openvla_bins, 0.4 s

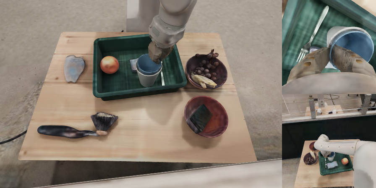R 60 -121 550, -15 52 84, -81 42 -41, 37. Camera 549, 0 -45 -90

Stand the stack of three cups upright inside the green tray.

136 100 83 128 128 128 51
